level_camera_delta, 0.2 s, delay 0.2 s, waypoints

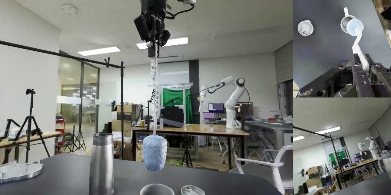R 21 -160 397, 0 100 -2, -72 -1 -69, 13. Camera 333, 0 -8 100, 100 0 0

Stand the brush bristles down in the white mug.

R500516501502496498487
